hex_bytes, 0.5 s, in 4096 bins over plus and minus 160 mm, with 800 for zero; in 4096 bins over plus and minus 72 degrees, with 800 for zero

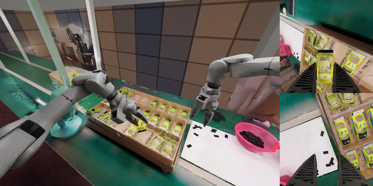R 349 510 476, -1 100 0, -61 -1 79, 68. L 7 490 446, 56 82 9, -82 54 19, 55. Base. Camera 670, 0 55 84, 100 1 0

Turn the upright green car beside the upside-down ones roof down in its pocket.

6627729BC81880B6D76AE95E8A099D551816AA394A800800800
